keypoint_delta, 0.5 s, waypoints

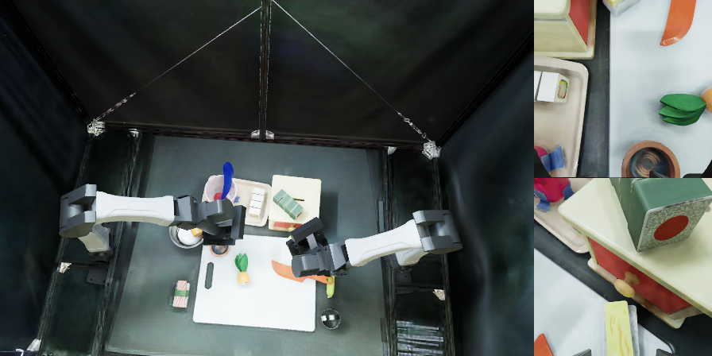R 143 1280 284, -36 72 59, 86 0 51, 64. L -115 1256 323, 47 88 -3, -8 1 -100, 52. Camera 1324, 2 93 38, 100 -2 0

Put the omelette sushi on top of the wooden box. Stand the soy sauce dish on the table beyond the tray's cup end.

R492512512497503492503502500 L498526499492504497490505506
